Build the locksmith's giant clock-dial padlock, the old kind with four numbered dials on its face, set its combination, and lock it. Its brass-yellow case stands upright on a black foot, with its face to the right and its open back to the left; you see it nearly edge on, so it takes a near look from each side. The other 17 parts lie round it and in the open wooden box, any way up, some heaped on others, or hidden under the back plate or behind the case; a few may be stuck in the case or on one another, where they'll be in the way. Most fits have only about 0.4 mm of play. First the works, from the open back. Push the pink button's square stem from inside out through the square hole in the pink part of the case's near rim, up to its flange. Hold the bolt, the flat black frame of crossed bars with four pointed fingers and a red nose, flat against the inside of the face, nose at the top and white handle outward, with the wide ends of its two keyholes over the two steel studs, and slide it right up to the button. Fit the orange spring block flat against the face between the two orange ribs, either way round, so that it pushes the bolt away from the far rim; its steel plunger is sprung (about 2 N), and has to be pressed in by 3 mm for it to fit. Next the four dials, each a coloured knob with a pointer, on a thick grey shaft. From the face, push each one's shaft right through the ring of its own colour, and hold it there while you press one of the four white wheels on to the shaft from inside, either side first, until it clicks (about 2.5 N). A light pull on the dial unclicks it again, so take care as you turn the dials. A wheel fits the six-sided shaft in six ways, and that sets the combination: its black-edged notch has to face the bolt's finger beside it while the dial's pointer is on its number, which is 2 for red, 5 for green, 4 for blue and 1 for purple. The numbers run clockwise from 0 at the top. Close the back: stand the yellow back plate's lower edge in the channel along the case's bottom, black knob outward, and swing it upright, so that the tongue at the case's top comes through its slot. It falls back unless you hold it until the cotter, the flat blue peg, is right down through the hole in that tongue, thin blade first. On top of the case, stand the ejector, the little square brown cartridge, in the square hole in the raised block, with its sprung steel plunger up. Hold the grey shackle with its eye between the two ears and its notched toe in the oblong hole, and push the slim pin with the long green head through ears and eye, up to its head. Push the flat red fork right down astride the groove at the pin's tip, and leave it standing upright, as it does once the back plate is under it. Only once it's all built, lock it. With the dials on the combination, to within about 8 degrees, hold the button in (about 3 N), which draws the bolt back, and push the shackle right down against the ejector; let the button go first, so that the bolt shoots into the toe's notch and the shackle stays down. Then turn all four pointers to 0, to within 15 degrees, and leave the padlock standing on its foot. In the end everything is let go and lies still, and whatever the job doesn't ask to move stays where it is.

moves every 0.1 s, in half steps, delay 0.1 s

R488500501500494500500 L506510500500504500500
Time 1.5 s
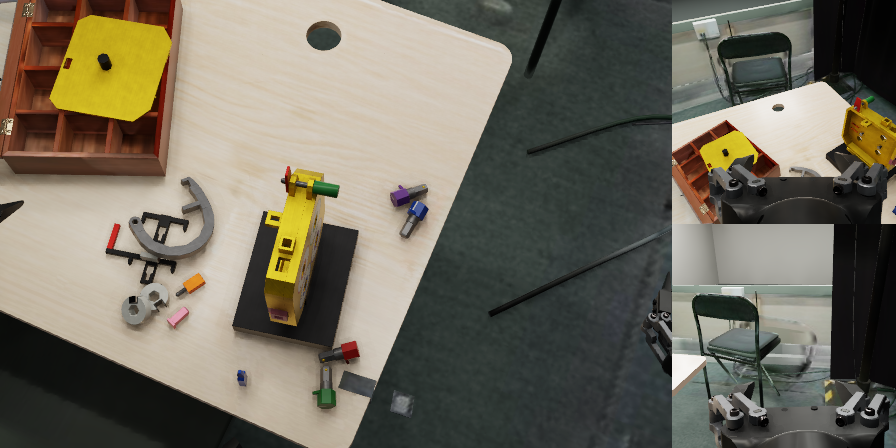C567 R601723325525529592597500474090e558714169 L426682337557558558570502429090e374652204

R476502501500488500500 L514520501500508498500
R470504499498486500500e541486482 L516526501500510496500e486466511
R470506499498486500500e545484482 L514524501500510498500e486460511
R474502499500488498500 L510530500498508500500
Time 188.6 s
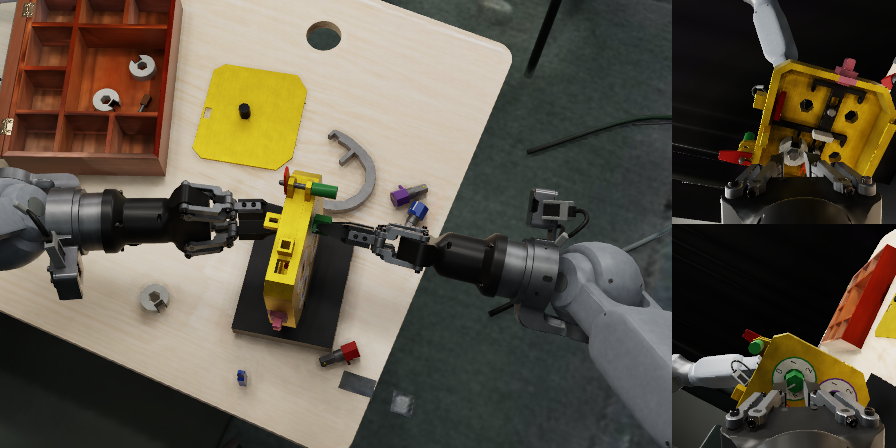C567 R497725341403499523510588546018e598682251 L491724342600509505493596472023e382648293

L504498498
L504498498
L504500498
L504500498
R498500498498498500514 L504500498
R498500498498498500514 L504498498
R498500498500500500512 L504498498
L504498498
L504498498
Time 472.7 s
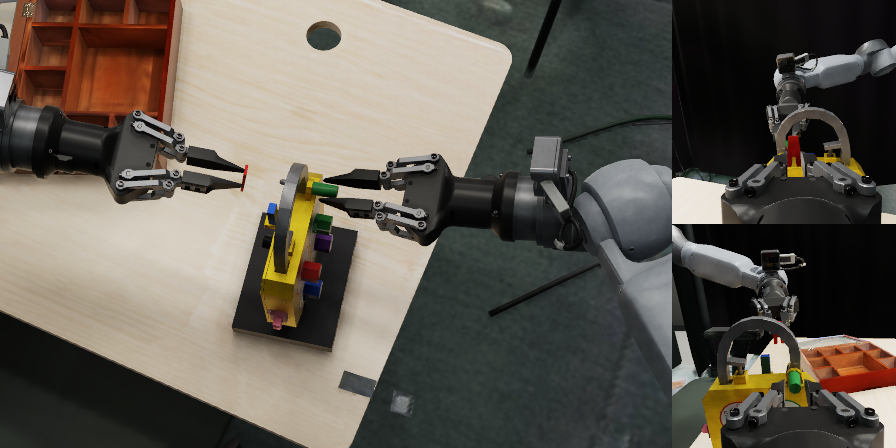C567 R498711345405524520522505597022e600683247 L480702344598517488488499401016e374658274

L512500507498506490490
L514502509497506488490
L511500512498504490490
L510500510498504492490e517520515
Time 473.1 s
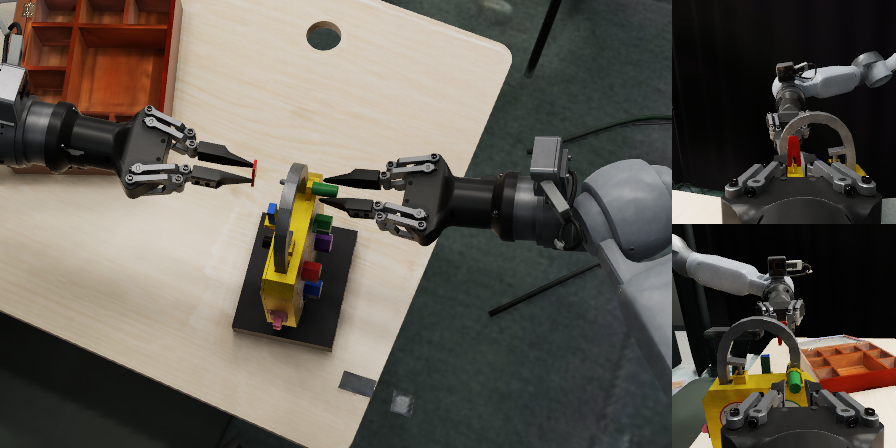C567 R498711345405524520522505597022e600683247 L482702345598510484484499401016e378665276

L510500508498504492490e515512515
L508502506498502494490
L508502504498502494490
L508502502
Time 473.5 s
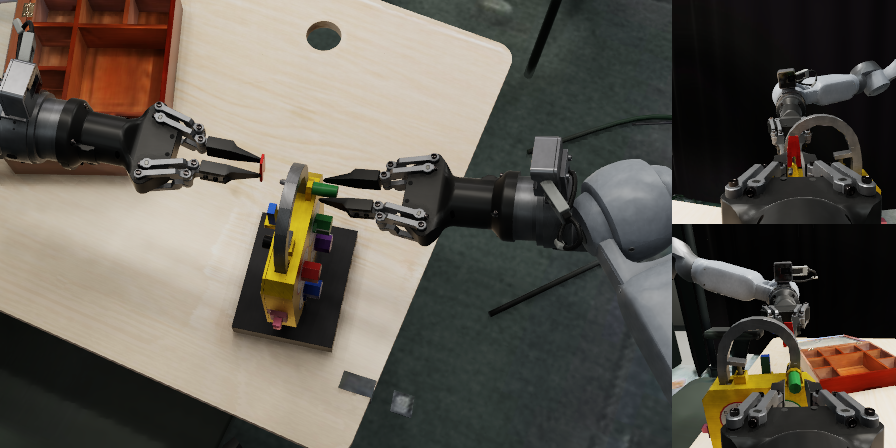C567 R498711345405524520522505597022e600683247 L484702346598505482482498402016e381669279

L508504502
L508506500
L508506502e502494510
L510504502e503492512
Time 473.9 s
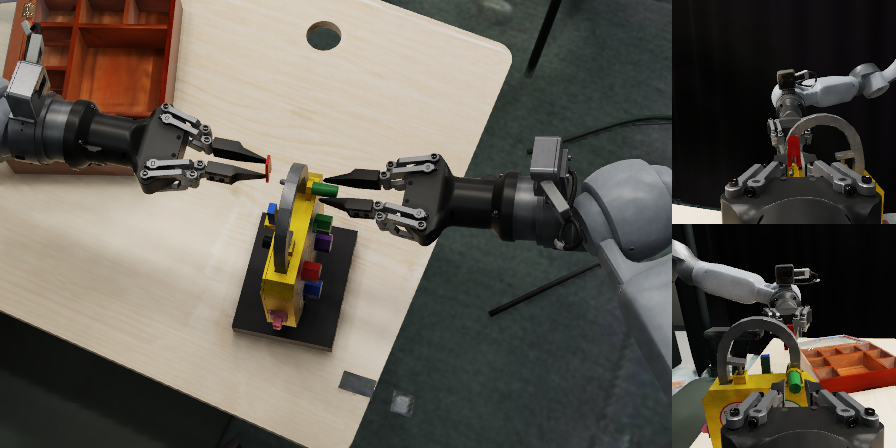C567 R498711345405524520522505597022e600683247 L486703346598504481481498402016e382670279

L508504500
L508504500500502498490
L510504500
L506504500e502494508
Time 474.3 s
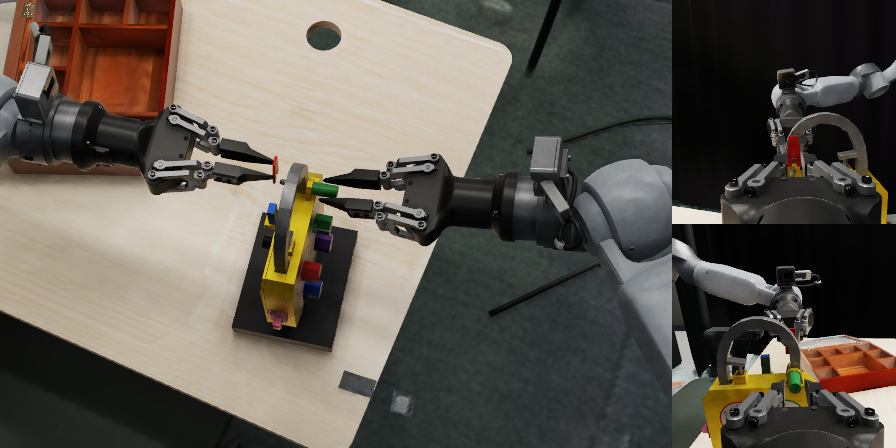C567 R498711345405524520522505597022e600683247 L487703346598504481481498402016e382670280

Le496488506
hold
hold
hold
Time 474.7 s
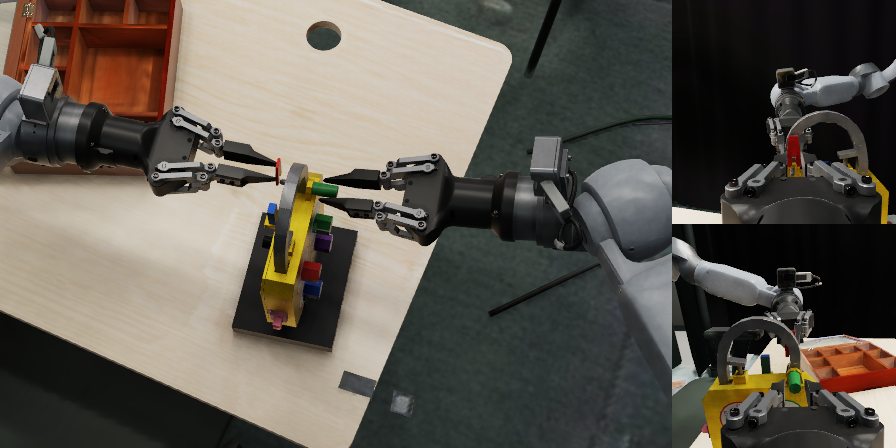C567 R498711345405524520522505597022e600683247 L488704346598503480480498402016e383670281

hold
L502502502
L502506502500502496490
L502508500
L502510500500502496490
L504506500
L508506500e500492508
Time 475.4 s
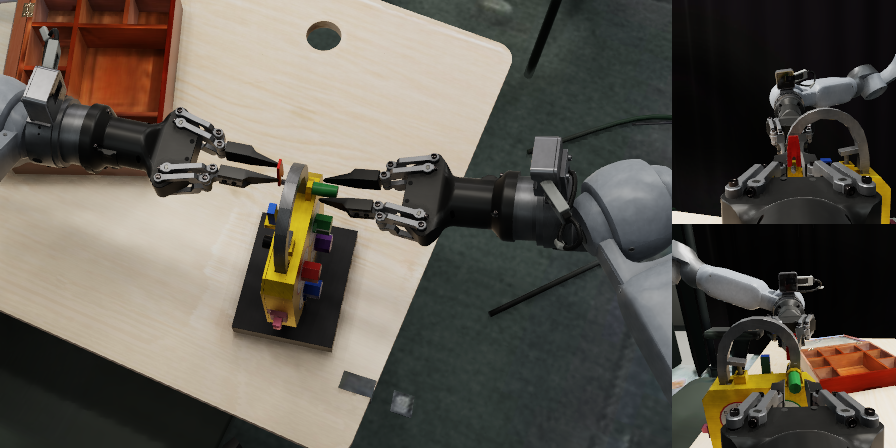C567 R498711345405524520522505597022e600683247 L488705346598501479479498402016e384671282

L508504498e496486508
L506504498
L504500498
hold
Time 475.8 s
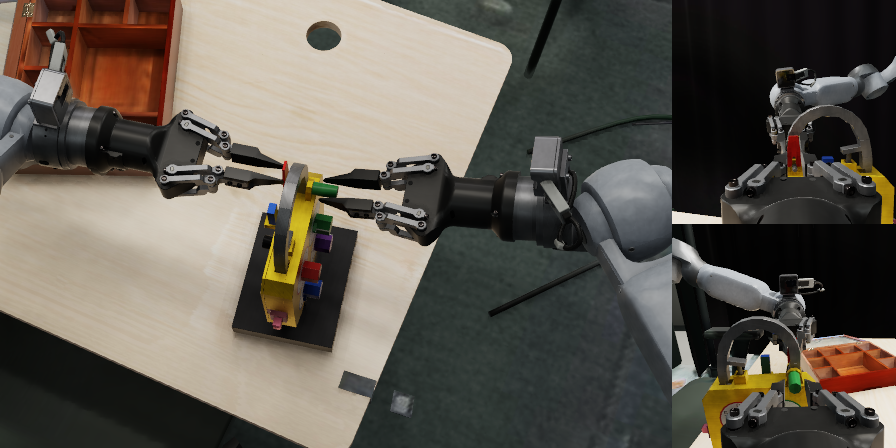C567 R498711345405524520522505597022e600683247 L489706346598501479479498402016e385671283

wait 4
L502502498
L502504498
L500506500
L500508500
L500508500
L500508498e498492506
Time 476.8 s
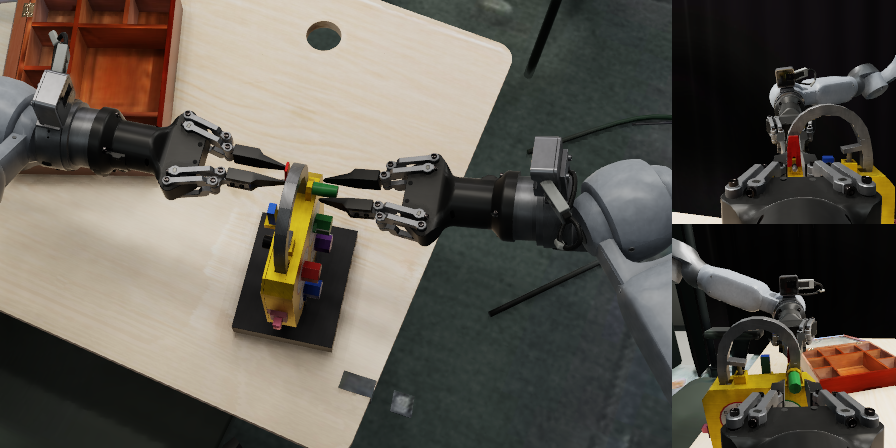C567 R498711345405524520522505597022e600683247 L490706346598501479479498402016e385671284

L498508498e498490506
L498510498
L496510500
L496508500
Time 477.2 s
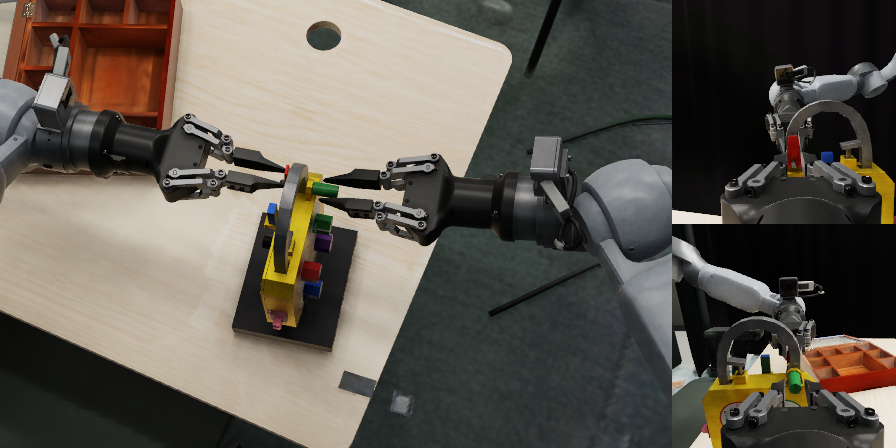C567 R498711345405524520522505597022e600683247 L490707346598501479479498402016e385670284

L498508500
L498508500
L498508500
L498508500e498492506
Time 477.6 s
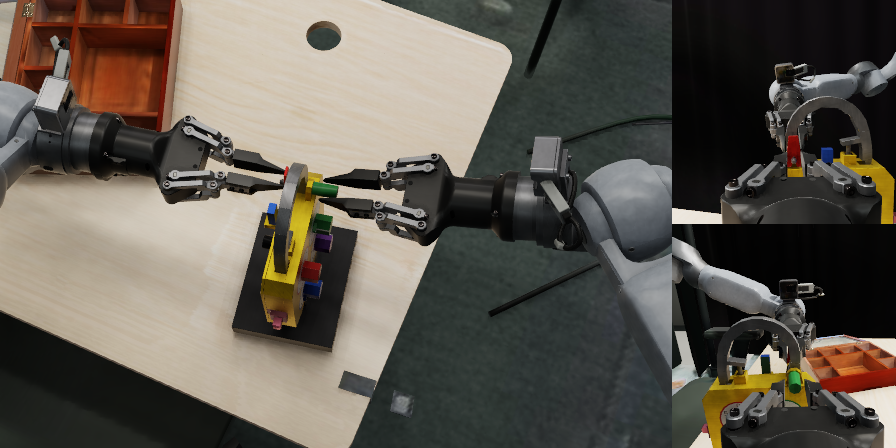C567 R498711345405524520522505597022e600683247 L490708346598500479479498402016e385670285

L498508500e498492506
L498510500
L498508500
L496508500
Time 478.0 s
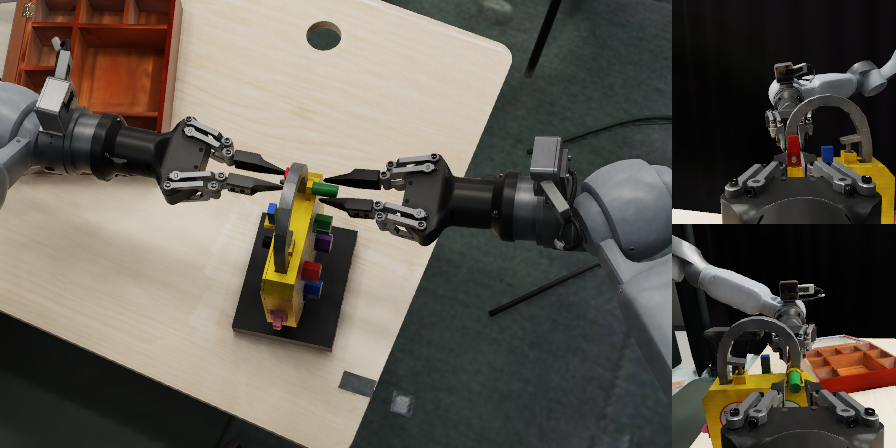C567 R498711345405524520522505597022e600683247 L490709346598500479479499402016e385670285

L496508500
L498508500
L498508500
L498508500
L498508500
L496508500
L500500500
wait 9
R510500498 L500500500500500498514
R522500493 L500500500500500498510
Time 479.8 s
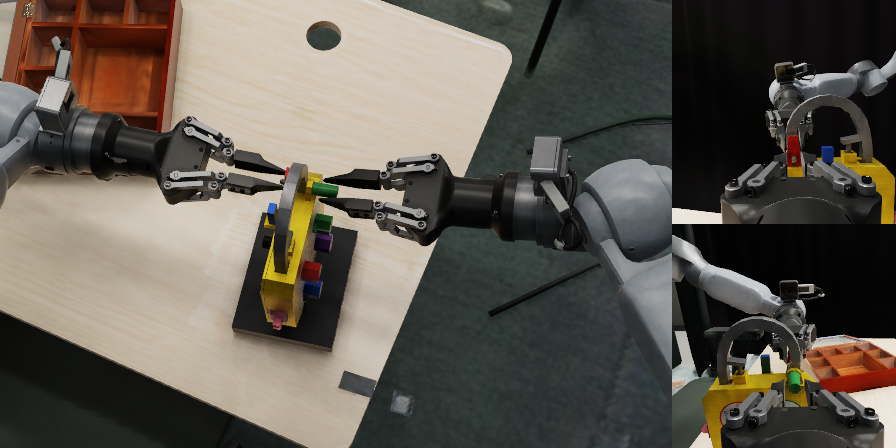C567 R498711345405524520522505597022e601683246 L490709346598500479479499402016e385669285

R528500493 L500500500500500500508
R519500485500502500500 L488494503
R511502477500504500500 L476492503
R507502476500504502500 L474492505
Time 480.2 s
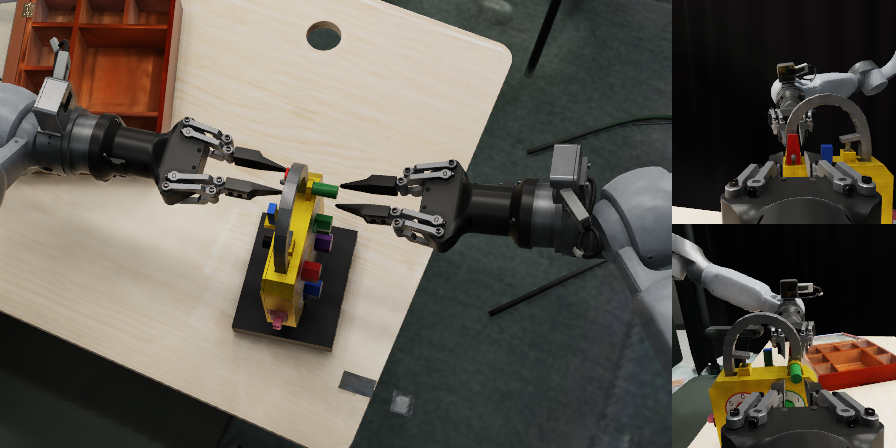C567 R503711343405524521523505597022e603683243 L489709346598501479479498402025e385669285

R503502474502506502500 L484492503
R499502472502508502500 L492492498
R496502466502506502500 L494492494
R495502468502506502500 L496490494
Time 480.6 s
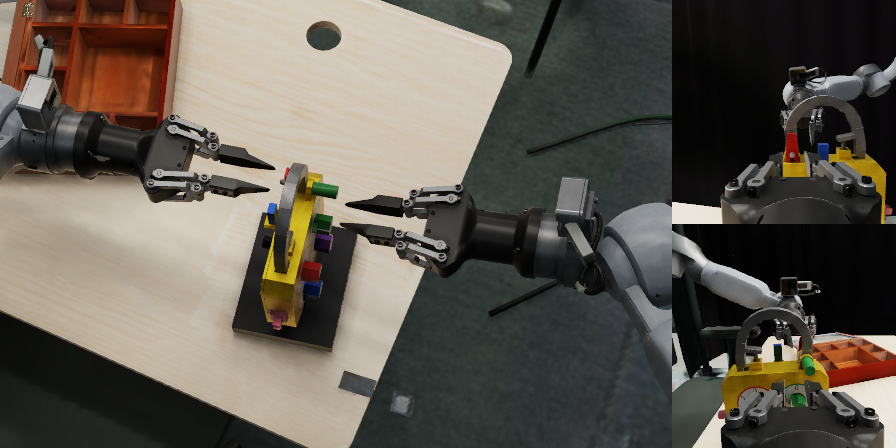C567 R503712337406523527528504596022e607685235 L485708346598501479479498402025e384668285

R497504470502508500500 L496490494502502500500
R497504470502506500500 L496490494e492482502
R493504468502506502477 L497488488502502504500e486470499
R491506472502506502477 L501488480502502508500
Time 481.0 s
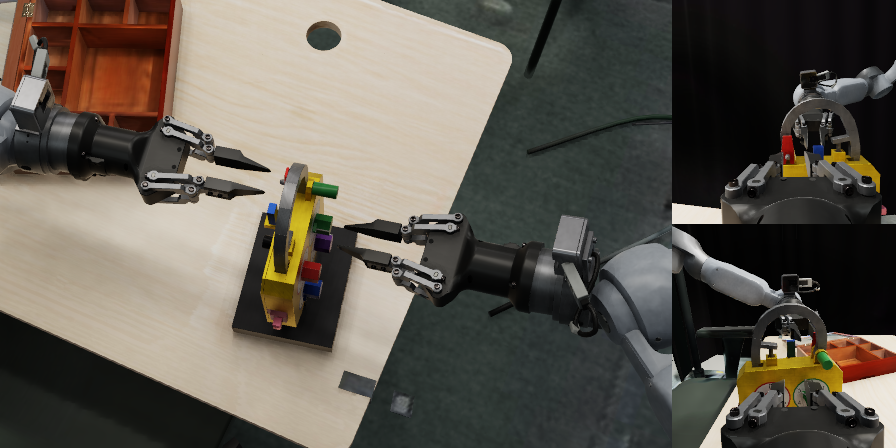C567 R503713332408522532534503594014e609687227 L484708345598503479479498402025e382664284

R489510470502506500486 L503484474502502506500
R489510472504508500500 L501486470500502506500
R489510468502506502500 L501488472500502506500
R491506474500504502500 L501488478502502506500
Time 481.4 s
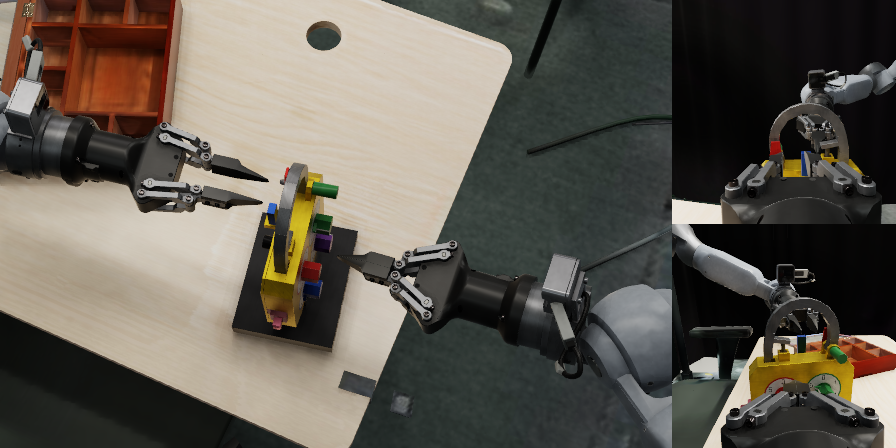C567 R501715327410521537538502592000e611688221 L484706341597507479479498402025e378658283

R489508480502506500500 L505490478502502504475
R487514479502506500500 L505490478500502504475
R483516473502506502500 L505490476500502506485
R485518477502506502500 L505490476500502506500
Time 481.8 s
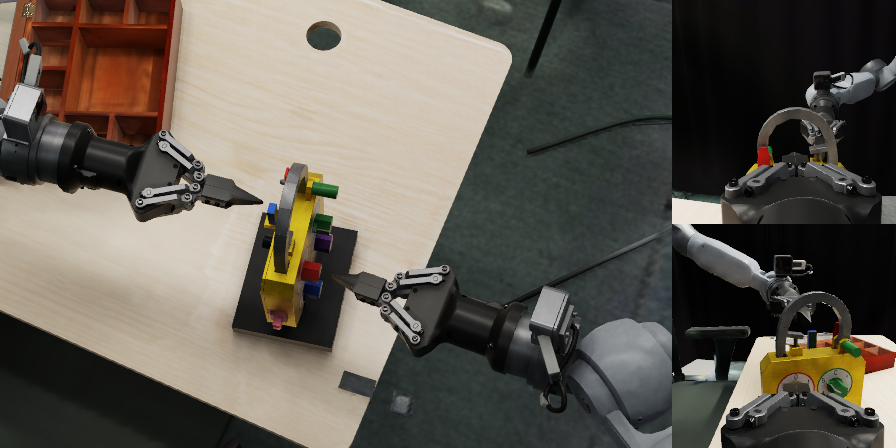C567 R499717324411520541542501591000e611690216 L484704337597512479479498402000e376653281

R483518475502506502500 L507488476500504506500
R483516477502508500500 L507490476500504506500
R485514477 L505488480502502504500
R483514479500504502500 L505492484
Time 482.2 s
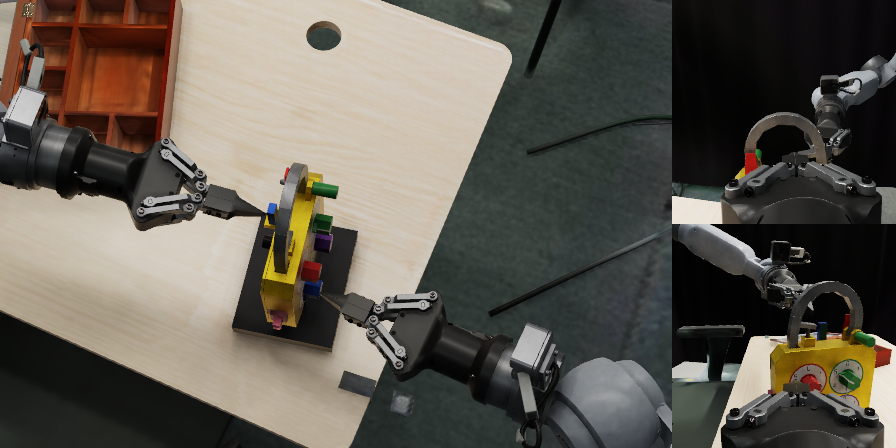C567 R497721320413519546547499588000e610692210 L485703334596516478478497403000e374647280

R485516483502508502500 L507496488
R481520477500508502500 L508496490500500502500
R481518477500506502500 L506496490
R483516481502506500500 L506494490
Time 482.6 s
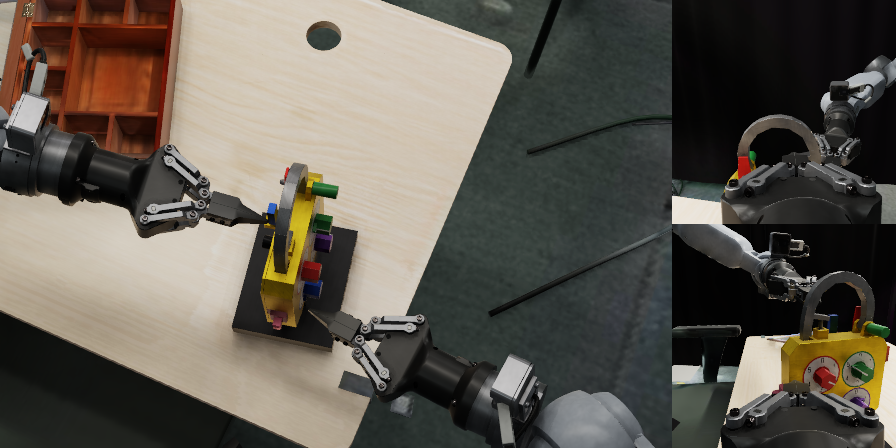C567 R493724316416518551552499585000e609694206 L486702331596518478478497402000e373644280

R485516483502506500500 L508496492
R485514483 L506496494500502500500
R485514485500504502500 L506496494
R487510489502506502500 L508496494
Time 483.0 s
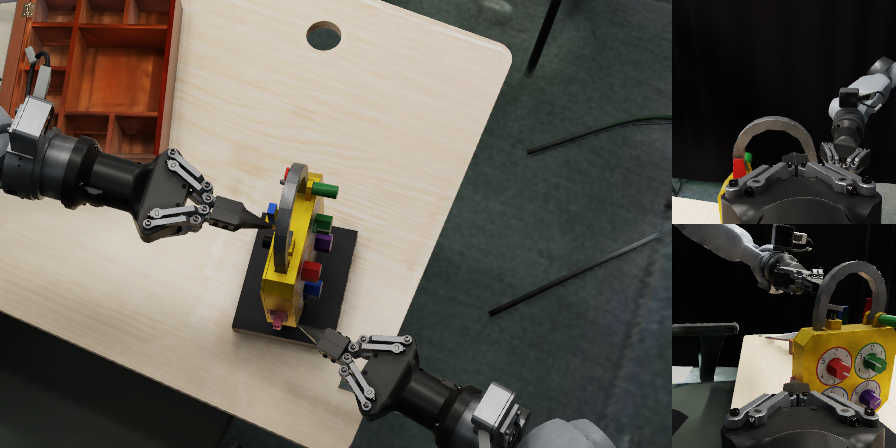C567 R491727313418517555556498583000e607696203 L487702330596519477478496403000e373644279

R485508489 L510496496
R486508491500502500500 L510498496
R488506493 L512498497
R488506491500502502500 L512496497
